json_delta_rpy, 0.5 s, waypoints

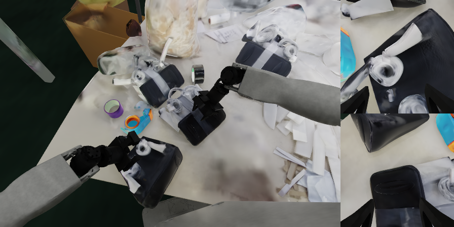R 460 -165 195, -17 54 -82, 96 29 0, 55. L 379 129 185, 19 -56 -81, -95 -32 0, 68. Base. Head -15 63. Camera 175 42 840, 44 -12 -89, -27 -96 0

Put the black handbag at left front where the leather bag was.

{"right": {"position": {"x": -80.5, "y": 74.4, "z": 34.4}, "rotation": {"roll": -1.1, "pitch": -0.8, "yaw": -6.5}, "grip": 0.63}, "left": {"position": {"x": -105.6, "y": 142.8, "z": 9.8}, "rotation": {"roll": -1.0, "pitch": -0.1, "yaw": 6.7}, "grip": 0.76}}
